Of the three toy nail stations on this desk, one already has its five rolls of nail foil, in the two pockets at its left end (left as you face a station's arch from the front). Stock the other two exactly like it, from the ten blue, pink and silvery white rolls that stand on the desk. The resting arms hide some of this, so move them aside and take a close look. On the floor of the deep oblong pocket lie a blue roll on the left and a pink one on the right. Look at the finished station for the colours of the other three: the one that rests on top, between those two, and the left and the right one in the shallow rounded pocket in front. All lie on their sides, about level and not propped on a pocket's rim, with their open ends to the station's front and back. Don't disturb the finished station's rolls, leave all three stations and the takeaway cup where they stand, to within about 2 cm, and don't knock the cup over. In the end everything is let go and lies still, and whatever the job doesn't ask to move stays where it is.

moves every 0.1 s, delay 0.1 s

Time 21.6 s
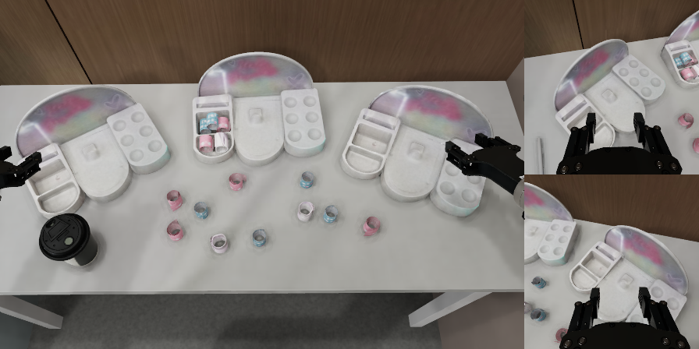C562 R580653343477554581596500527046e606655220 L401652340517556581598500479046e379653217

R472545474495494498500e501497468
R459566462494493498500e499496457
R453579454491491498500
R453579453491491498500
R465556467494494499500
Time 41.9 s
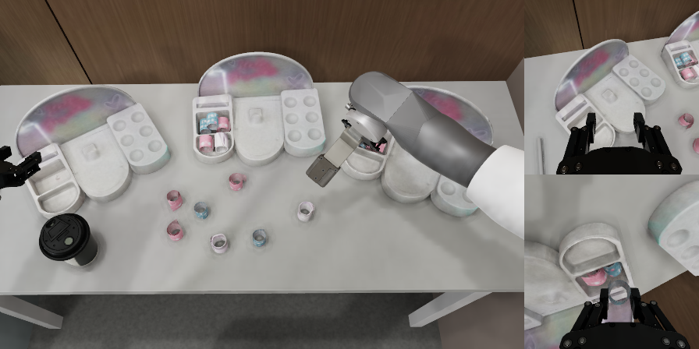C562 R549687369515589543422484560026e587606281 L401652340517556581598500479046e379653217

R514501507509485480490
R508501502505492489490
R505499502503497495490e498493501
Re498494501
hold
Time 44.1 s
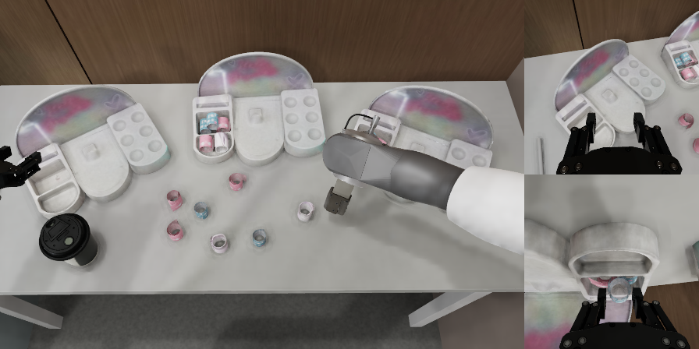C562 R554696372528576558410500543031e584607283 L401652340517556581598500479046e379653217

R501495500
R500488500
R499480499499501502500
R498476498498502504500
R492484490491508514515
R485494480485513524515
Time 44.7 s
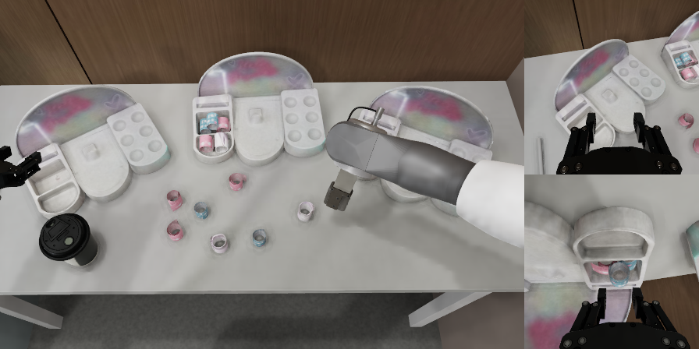C562 R553690369525581553411497546033e586604281 L401652340517556581598500479046e379653217

R483495479483517528510
R483497476481518530500
R482497476481518530500
R483498476481518530500
R482499476481518530500
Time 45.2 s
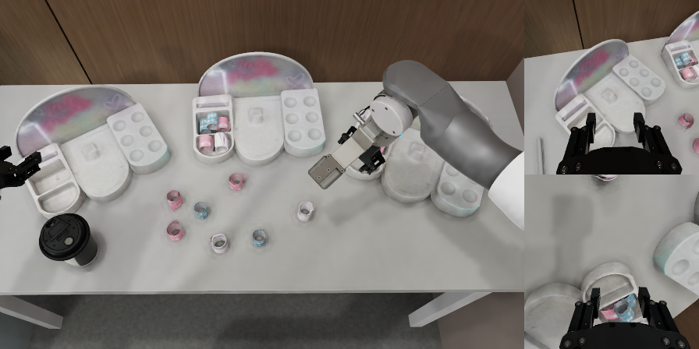C562 R542689355487597518437478575045e592608278 L401652340517556581598500479046e379653217

R484500475481518530500
R484503475481518530500
R484506475480518530500e514520486
R484509475480518529500e513522485
R486511475481517528500
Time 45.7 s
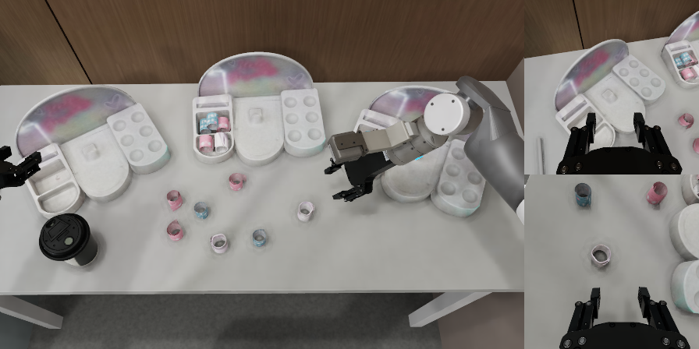C562 R530690341437578497478486596045e599617271 L401652340517556581598500479046e379653217

R491509482486512520500
R496507490492507511500
R498500498497504505500
hold
R501499501
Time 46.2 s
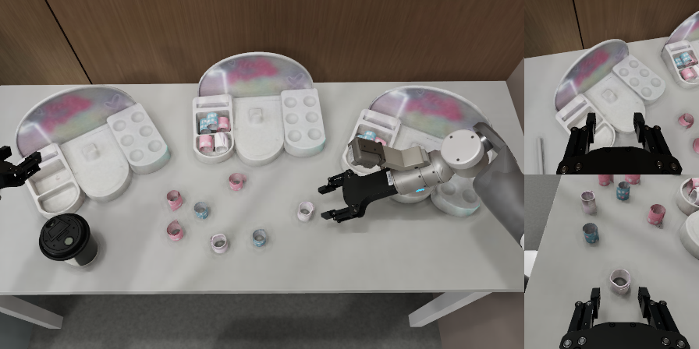C562 R526693334419559496495501600045e602625266 L401652340517556581598500479046e379653217

hold
R501499501
R501499501
R501499502
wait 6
R494508501
R489516501
R486521499
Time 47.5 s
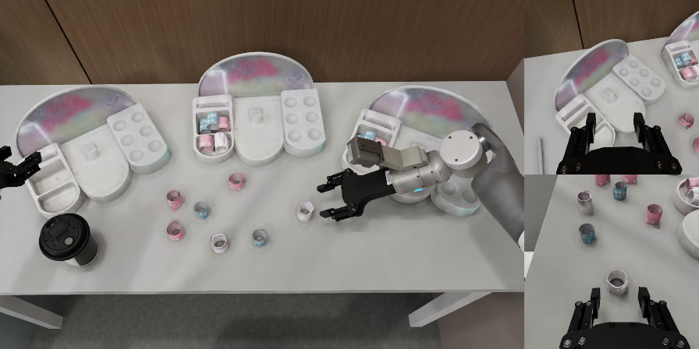C562 R525694335419558497496500600045e601626267 L401652340517556581598500479046e379653217

R487522499
R490517499500499500490
R494512499500499500490
R498507500500500499474
R499503499500500499479
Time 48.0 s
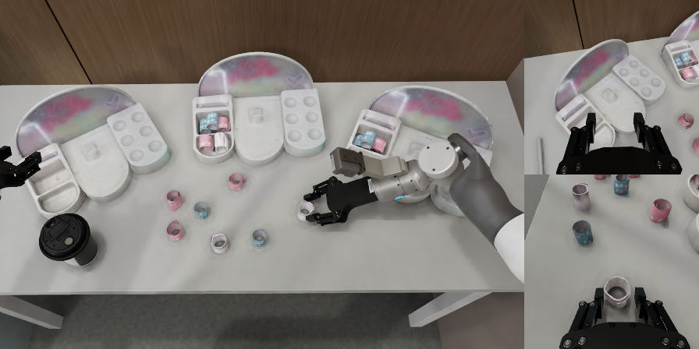C562 R520702335419558496495500600033e597630270 L401652340517556581598500479046e379653217

R500501499500500500487
R501501499500500500487
R501501499500500500487
R501492499
R501483499
R504468503503497496490
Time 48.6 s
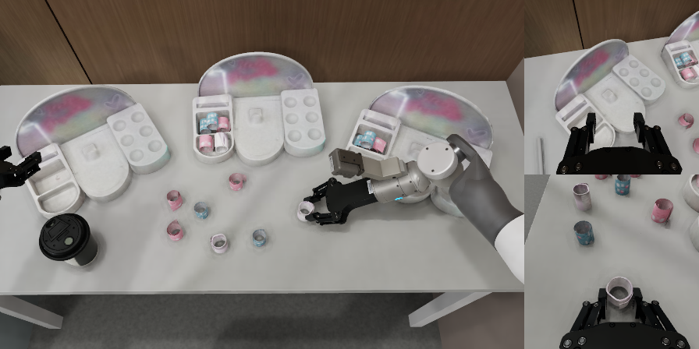C562 R519701334419559496496501600029e598629270 L401652340517556581598500479046e379653217

R506459505505495492490
R514470512510488483490
R521487515514482475490
R522495518516481472490
R524497519517480471490
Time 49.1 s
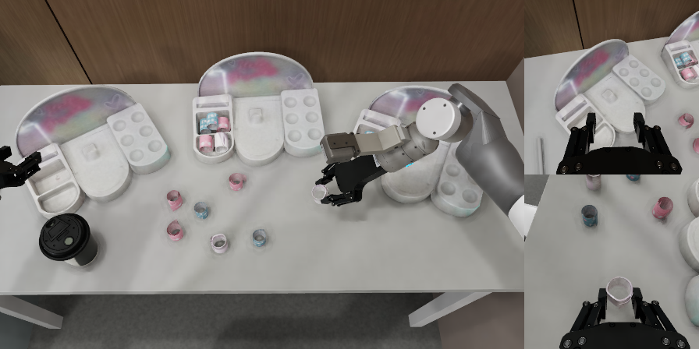C562 R527690339441581493474489596029e597617273 L401652340517556581598500479046e379653217

R524498518516479471490
R523497517516479471490
R523498517516480470490e483467510
R523499516516479470490e482467509
R526500517516479470490
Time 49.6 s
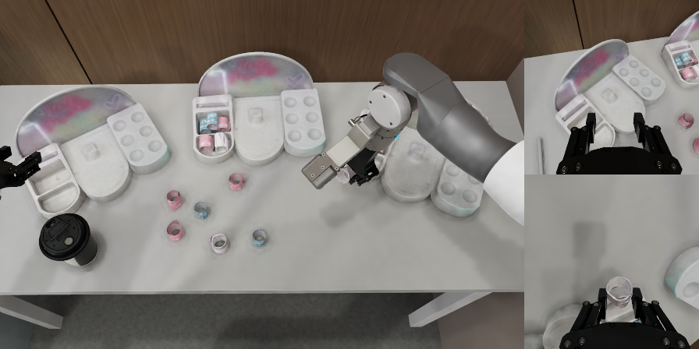C562 R540689349493599509434488574029e588603280 L401652340517556581598500479046e379653217

R525502516515480470490
R523503515515480471490
R522503514515480472490
R516503509510486480490e488491504
R509503503505492488490e491495503
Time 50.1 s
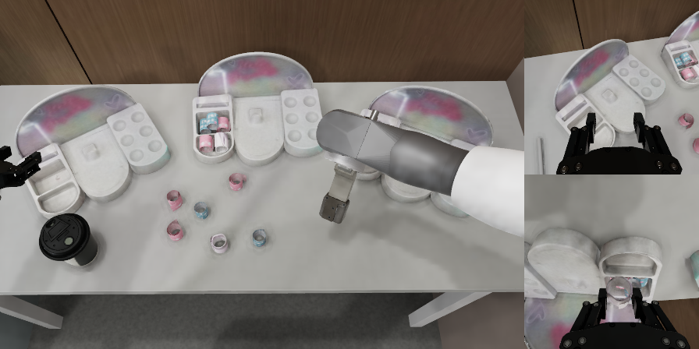C562 R553690358533585541412512546029e581596283 L401652340517556581598500479046e379653217

R506499503503497494490
hold
hold
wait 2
R500507500
R500515500
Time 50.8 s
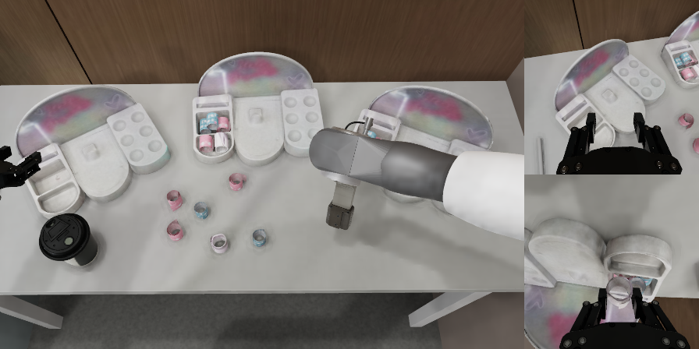C562 R555691359538581546411517543029e579595284 L401652340517556581598500479046e379653217

R500520498
R501519499
R500513500
R501508500e503510500
R500504500500499500514e505508499
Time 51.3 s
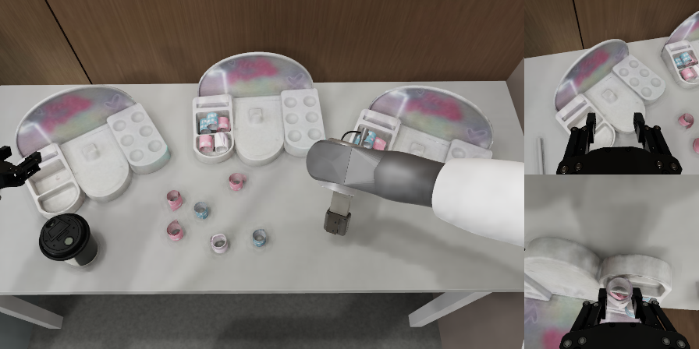C562 R554698359538580546411518542029e577599285 L401652340517556581598500479046e379653217

R500503499499500501505
R500501499
hold
hold
hold
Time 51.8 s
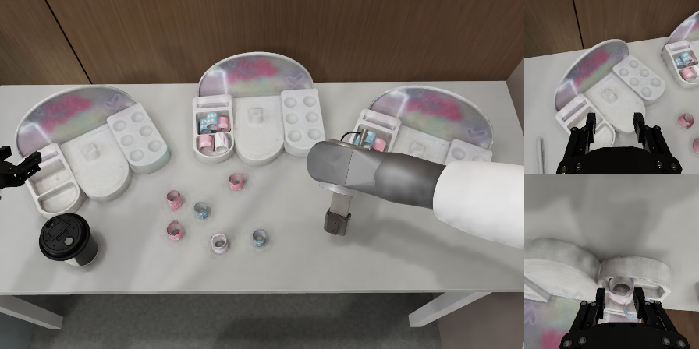C562 R554698359537581546411517542034e579600285 L401652340517556581598500479046e379653217

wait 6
R500492500
R500484500
R497474502501501502500
R495470501501503504500
R481480498499513515512
R467493496498522525512
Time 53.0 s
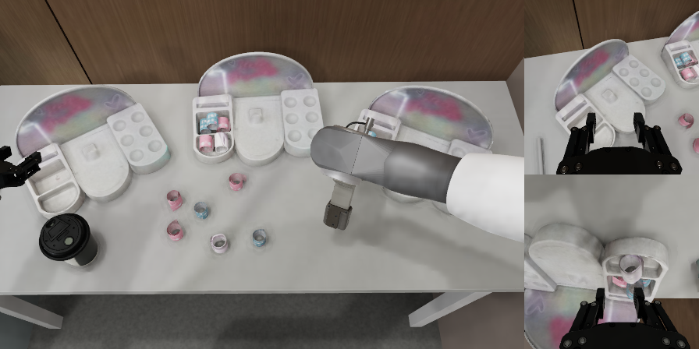C562 R552690358534584542413512547036e581597283 L401652340517556581598500479046e379653217

R461498496498526530508
R460499495497528532500e507510498
R459498495497529532500e509512497
R460498496498529531500
R459500494497528532500
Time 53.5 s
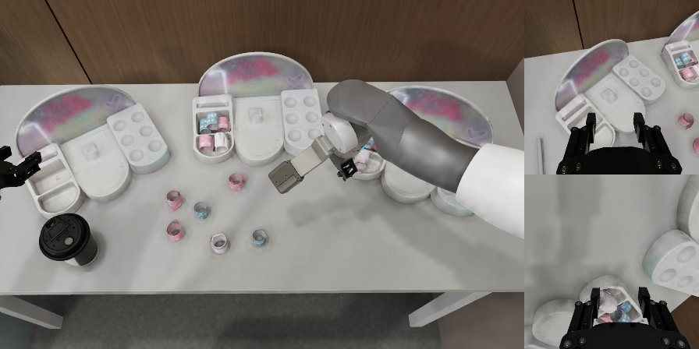C562 R531689354499596528451475584046e585603281 L401652340517556581598500479046e379653217

R458500492496528533500
R458500493497528533500
R459501492497528533500
R458505490496528533500
R459508490495528533500
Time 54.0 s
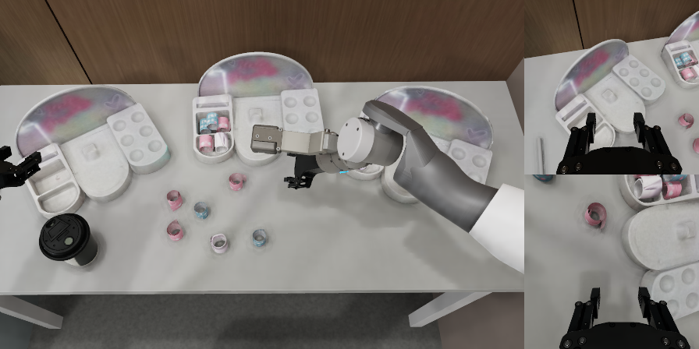C562 R509689352458584536520470593046e593622274 L401652340517556581598500479046e379653217

R459511490495527532500
R461513490496527531500
R470510490497518522500e488551474
R481508491497510513500e489533482
R492501499499505506500
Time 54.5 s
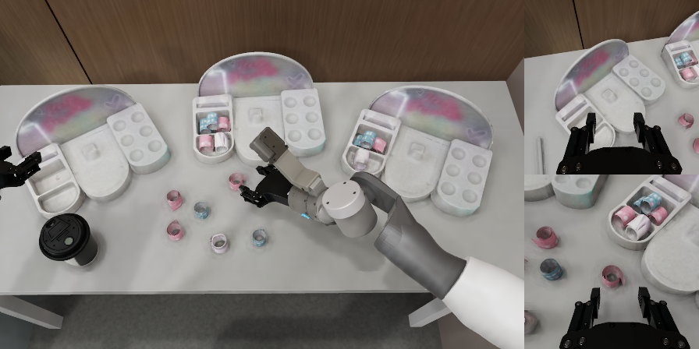C562 R491693348441561554566497575046e592649262 L401652340517556581598500479046e379653217

R497500499
hold
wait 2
R493507502
R488515504
R487521506
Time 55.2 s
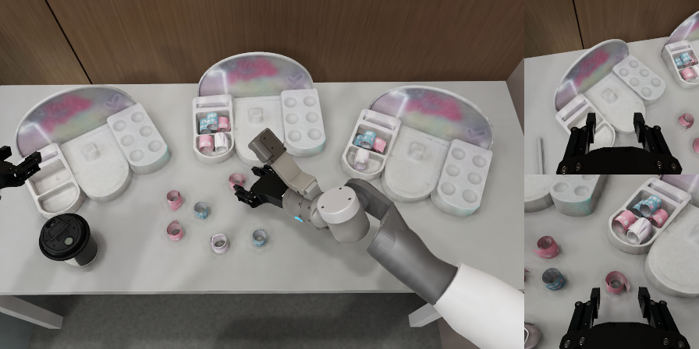C562 R488695349440559555568500574046e590652261 L401652340517556581598500479046e379653217

R488523507
R492518505500500500490
R494513504500500500490
R498508502500500500474
R499504500500500500479
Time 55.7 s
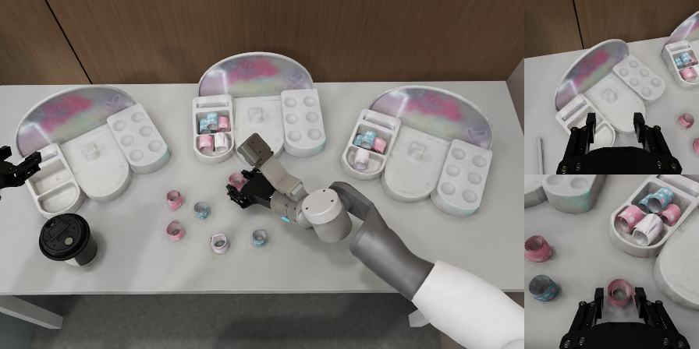C562 R484702352440558555568500574033e584655263 L401652340517556581598500479046e379653217

R500502499500500500487
R500502499500500500489
R500502499500500500489
R500502499499500499489
R500492499
R500483499
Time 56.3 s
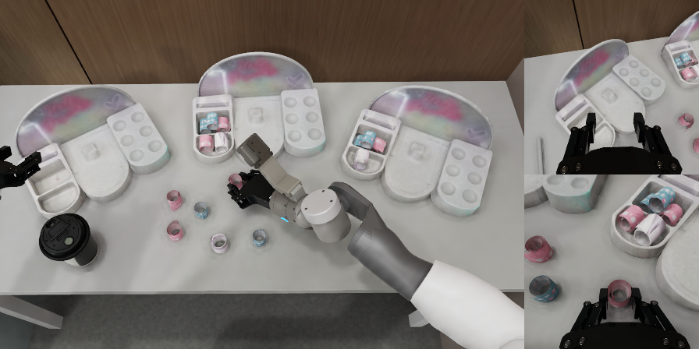C562 R483703351440559555568500574027e584654264 L401652340517556581598500479046e379653217

R505467502502496497490
R511458504502493492490
R524467508503484482490
R532480508504476473490
R544494513505475468490
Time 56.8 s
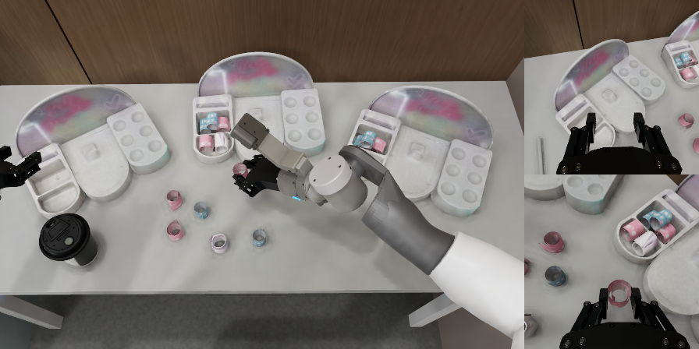C562 R489689351443569544551488585027e587642271 L401652340517556581598500479046e379653217

R543498512505474468490
R545500512505474467490
R543499511505473467490
R543499511504473467490
R543500511504473467490
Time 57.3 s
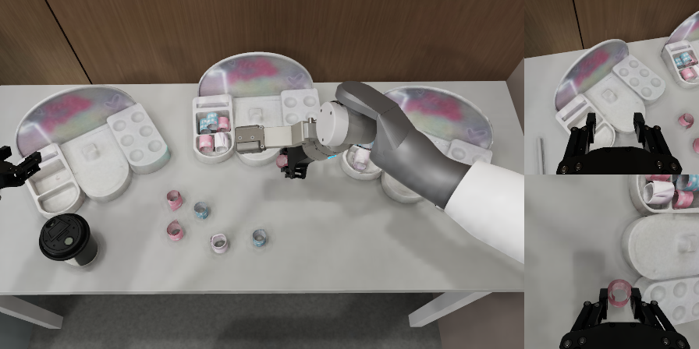C562 R511688355473592528488468594027e585613282 L401652340517556581598500479046e379653217

R543499511504473468490e481474508
R543500510504473468490e483478506
R541500509504473468490
R541499508504473467490
R541499508503474468490
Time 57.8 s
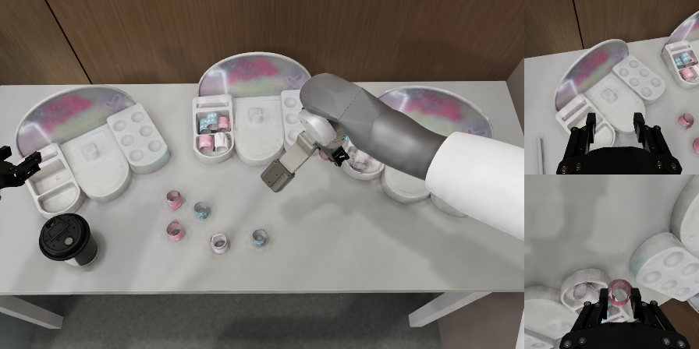C562 R533688361515593533429487570026e576600286 L401652340517556581598500479046e379653217

R539500507503474469490
R528500504502482478490
R516501501500489487490
R507500501500495494490
R502500500
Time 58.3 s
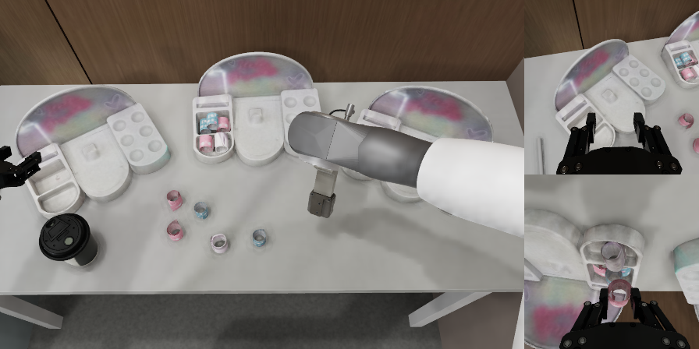C562 R547688363537581545411517543026e572595286 L401652340517556581598500479046e379653217

hold
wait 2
R498502502503499505490
R495504503506499511490
R493507505508500517490
R489509508509500520490
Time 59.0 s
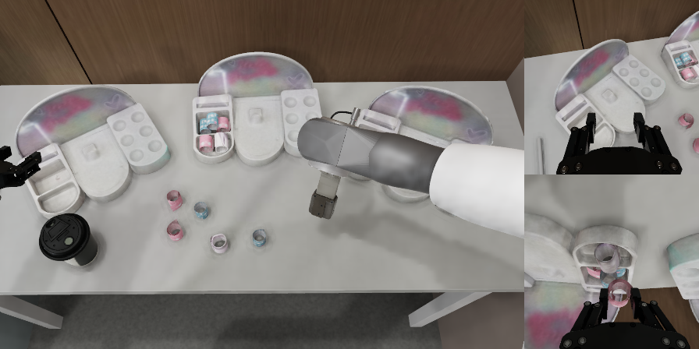C562 R545689365528582551409505542026e577595285 L401652340517556581598500479046e379653217

R492514505507500518490
R494516503506500516490
R497514501504501510490
R501511499502501505490
R501506498501500503490e509509496
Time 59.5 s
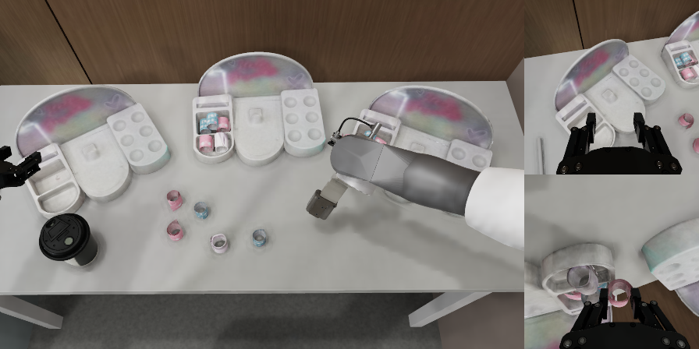C562 R542694368507580560412476541026e587601280 L401652340517556581598500479046e379653217

R506504497e509506495
R506503496
R507501496
R508501495
R507500495
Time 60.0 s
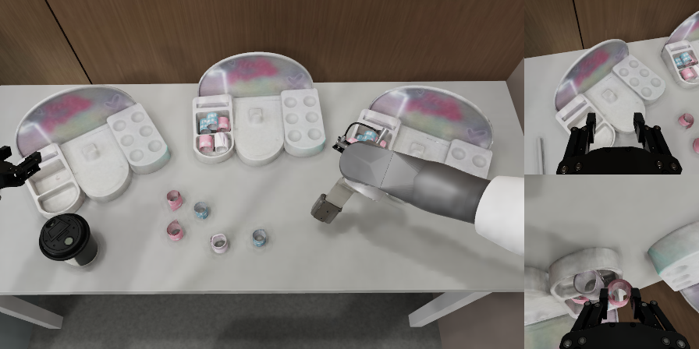C562 R544696366506579560413474542026e590603279 L401652340517556581598500479046e379653217

R505501495
R503501496
R502500498
hold
hold
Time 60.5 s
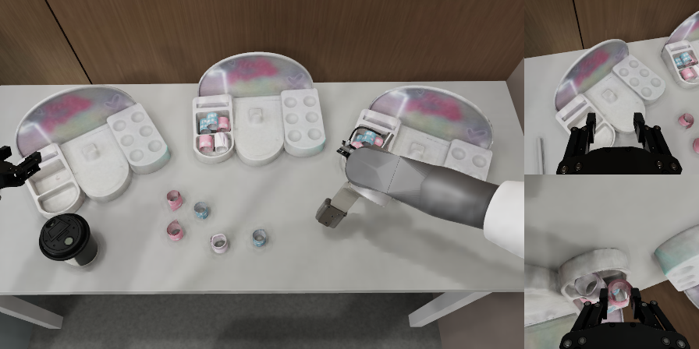C562 R546696364505580560413474542026e592602278 L401652340517556581598500479046e379653217

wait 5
R500501499499500496490
R501502498497501493490
R499503499496500491490
R500504499495500490490
R499504499496500493490
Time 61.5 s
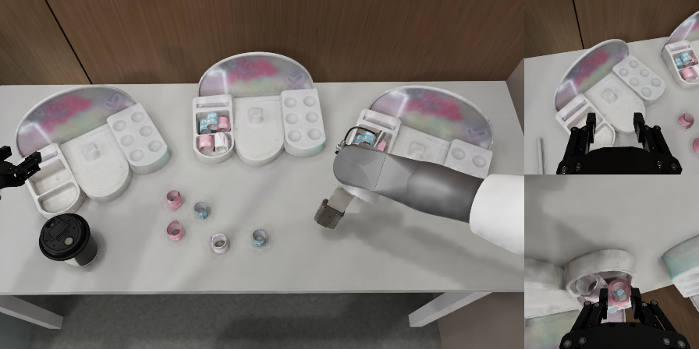C562 R547697364514581557411486543027e588602280 L401652340517556581598500479046e379653217

R499502500498500496490
R500502500499500498514
hold
Re502505499
R500501499499500500493e503505499
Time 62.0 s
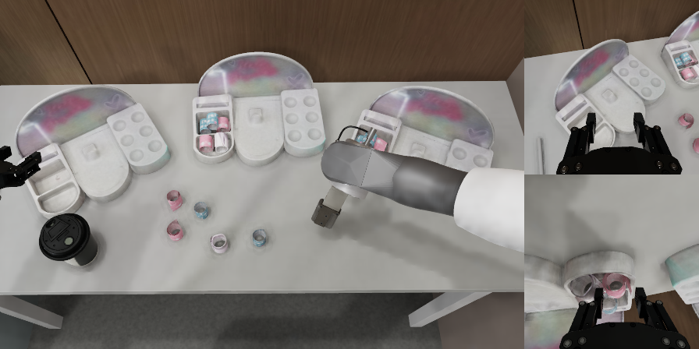C562 R546697364519581555410491543039e584601282 L401652340517556581598500479046e379653217

R500502499499500501491
R500501500500500500494
hold
hold
R499502499
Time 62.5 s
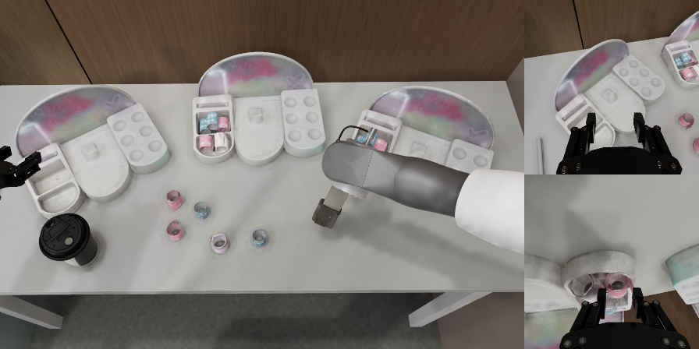C562 R547697364519582555410491543031e585602282 L401652340517556581598500479046e379653217

R499502499
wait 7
R501499503 L508507500500501500500
R503498505 L517514499500502500500
R503497506 L540534496500506499500e501501487
R502496506 L558550494501508499500e502502484
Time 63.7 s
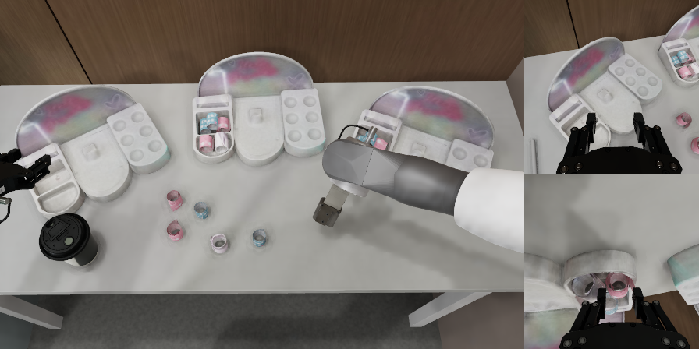C562 R547698365519582555410492543031e585602282 L406656340519555582597500477046e380654216

R501486504 L568563490499509500500
R499477502 L571562490499510499500
R499462502 L570559491499510498500
R500452500 L568558491499509499500
R504446501500507507515 L549541494500506499500
